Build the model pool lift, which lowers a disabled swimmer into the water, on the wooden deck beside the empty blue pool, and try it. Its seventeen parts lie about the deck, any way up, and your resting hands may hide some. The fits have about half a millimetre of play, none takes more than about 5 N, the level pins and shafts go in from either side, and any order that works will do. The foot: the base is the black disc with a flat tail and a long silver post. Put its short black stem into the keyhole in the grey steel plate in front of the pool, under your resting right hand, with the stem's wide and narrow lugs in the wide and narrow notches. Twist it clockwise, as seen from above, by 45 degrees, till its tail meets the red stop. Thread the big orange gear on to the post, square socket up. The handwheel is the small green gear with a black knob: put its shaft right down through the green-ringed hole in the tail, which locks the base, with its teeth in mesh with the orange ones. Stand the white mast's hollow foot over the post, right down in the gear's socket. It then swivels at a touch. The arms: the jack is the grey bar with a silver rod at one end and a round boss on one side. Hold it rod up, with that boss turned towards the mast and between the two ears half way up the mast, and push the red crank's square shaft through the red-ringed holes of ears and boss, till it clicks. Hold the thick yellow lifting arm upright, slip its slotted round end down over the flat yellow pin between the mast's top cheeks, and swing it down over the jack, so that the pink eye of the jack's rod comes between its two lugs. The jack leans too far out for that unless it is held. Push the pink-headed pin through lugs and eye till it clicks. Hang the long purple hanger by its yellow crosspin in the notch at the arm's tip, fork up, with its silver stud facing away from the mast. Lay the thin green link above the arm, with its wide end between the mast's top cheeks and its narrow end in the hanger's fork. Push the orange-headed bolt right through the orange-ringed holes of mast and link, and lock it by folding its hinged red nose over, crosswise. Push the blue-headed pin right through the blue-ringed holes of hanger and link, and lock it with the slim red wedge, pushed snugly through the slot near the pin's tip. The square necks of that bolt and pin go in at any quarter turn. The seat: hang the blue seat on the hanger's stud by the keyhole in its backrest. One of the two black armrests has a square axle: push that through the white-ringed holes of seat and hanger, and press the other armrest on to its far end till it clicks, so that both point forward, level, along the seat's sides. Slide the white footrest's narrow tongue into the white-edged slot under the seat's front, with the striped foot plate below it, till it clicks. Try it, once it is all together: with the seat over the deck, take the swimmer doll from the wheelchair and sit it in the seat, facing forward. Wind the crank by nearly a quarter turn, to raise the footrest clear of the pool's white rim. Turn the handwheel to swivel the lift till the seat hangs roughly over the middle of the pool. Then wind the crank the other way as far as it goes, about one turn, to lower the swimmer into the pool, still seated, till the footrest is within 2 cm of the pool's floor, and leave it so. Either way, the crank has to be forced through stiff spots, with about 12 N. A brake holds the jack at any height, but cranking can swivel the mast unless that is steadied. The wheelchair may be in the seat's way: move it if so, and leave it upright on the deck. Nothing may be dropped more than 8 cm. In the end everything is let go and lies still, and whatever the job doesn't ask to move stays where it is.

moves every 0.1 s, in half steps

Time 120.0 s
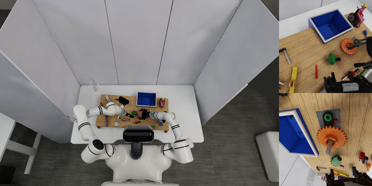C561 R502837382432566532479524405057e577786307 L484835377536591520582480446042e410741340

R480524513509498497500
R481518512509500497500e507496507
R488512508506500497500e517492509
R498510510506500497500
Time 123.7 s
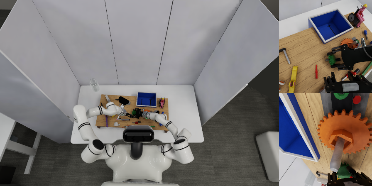C561 R490850390433564537481534408045e576782318 L484835377536591520582479446042e410741340

R500500500500500500460
R500500500500500500460
R500500500500500500460
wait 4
R503470500 L514496476496508504500
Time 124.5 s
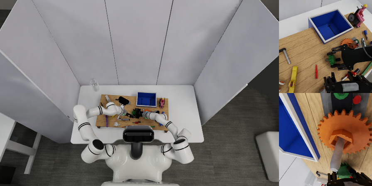C561 R489849390433564537480533408045e576782318 L485835377536591519582480446042e411740340

R506440497500500497490 L527492453491516508500
R510456502 L524494461493514507500
R534472498499496490490 L520496465493512507500
R557470491492498483490 L521496455491514508500
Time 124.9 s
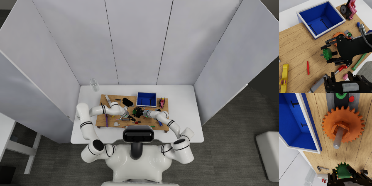C561 R493840388435568535483531407046e581779319 L489834369532594511577480440042e415739343

R567458495495496480490 L532492446491518508500
R543476499499496487490 L520494465494512505500
R544480500493498484490 L517494471496510504500
R557474494490498477490 L517496465494512508500
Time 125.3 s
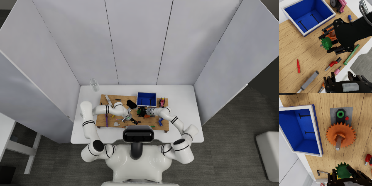C561 R503835387443577529488528405046e586774324 L494833361529596503573480434042e421738346

R558468501494496479490 L523494463493514507500
R559476502491494473490 L518496467494512505500e527508508
R564478504486494467490e488452555 L517496468494510505500e525508507
R562480511487494466490e474450560 L511498479496508504500
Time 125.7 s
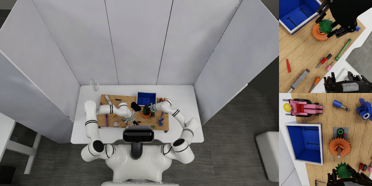C561 R515830386459589520497521402046e586764334 L497832354526597497568480430042e426738348

R555488509486494464490 L506498495
R553498510486494464490
R552506512486494467490
R551528507486494467490
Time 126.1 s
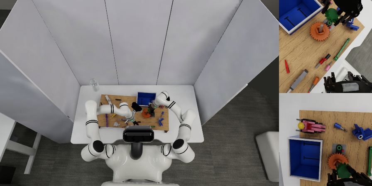C561 R527832388482598509506510401046e578755343 L498832354525597496567480429042e427738348

R541538506487494471490
R525532504489496480490
R517528503493498487490
R513530502496498490490
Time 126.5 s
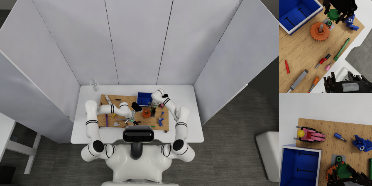C561 R532838389496600502510502400046e570753347 L498832354525597496567480429042e427738348

R513528502497500491490
R510522502496500493490
R506514500
R500512500
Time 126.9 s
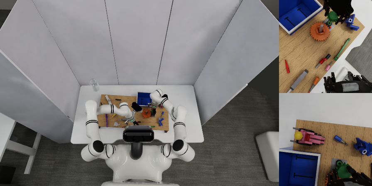C561 R534842389500600500510500400046e566753347 L498832354525597496567480429042e427738348

R501514501
R504514502
R503512500
R503514500
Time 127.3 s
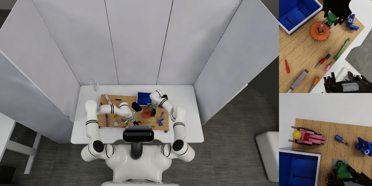C561 R534845389500600500510500401046e565754347 L498832354525597496567480429042e427738348

R503514500
R503510500
R503504500
hold
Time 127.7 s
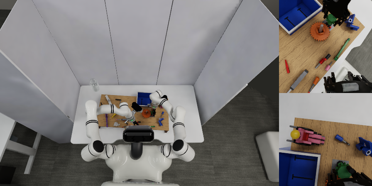C561 R534846389500600500510500400046e564754347 L498832354525597496567480429042e427738348

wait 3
R504504499
R504508499499500499490
R503506500
hold
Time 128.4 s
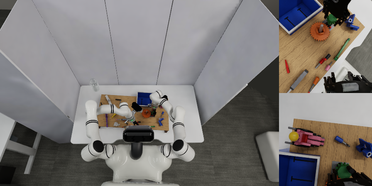C561 R535847389501600499510499400046e564755347 L498832354525597496567480429042e427738348

R497504500
R497510500
R499512499
R500508500
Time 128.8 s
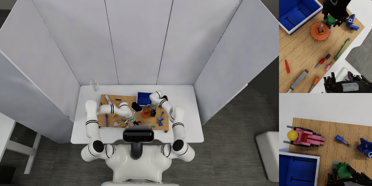C561 R534849389500600499510499400046e563755347 L498832354525597496567480429042e427738348

R500508500
R500510500
R500512500
R500510500
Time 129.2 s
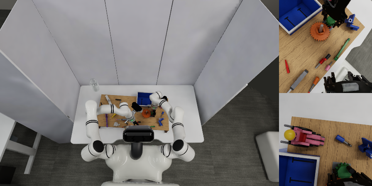C561 R534851389500600499510499400046e562756346 L498832354525597496567480429042e427738348

R500508500
R500510500
R500510500
R500510500
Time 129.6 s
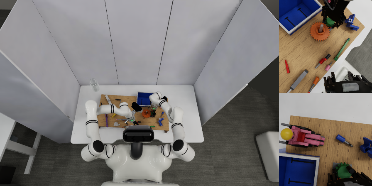C561 R534853389500600499510499400046e561756346 L498832354525597496567480429042e427738348

R500510500
R500506500
hold
R500500500
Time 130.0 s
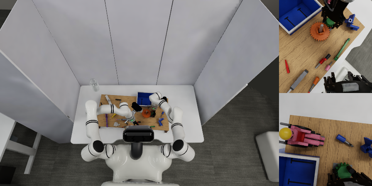C561 R534853389500600499510499401046e560757346 L498832354525597496567480429042e427738348

hold
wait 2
R500500500500500500514
R499500499500500500508
R499500499500500500506
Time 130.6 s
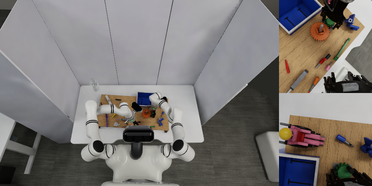C561 R534853389501600499510499400054e561757346 L498832354525597496567480429042e427738348

hold
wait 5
R500480500 L478504520504486502500
R500458500 L455510542510472502500
R504466504 L461508534508480503500
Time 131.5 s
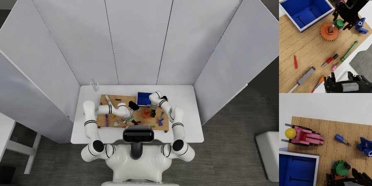C561 R534849389501600499510499401053e563755347 L493833359524597503576483437042e424738347

R504472504 L462508533508480503500
R500468500 L456508541508472503500
R499474501 L461508534506480503500
R500488503 L463508534507480502492
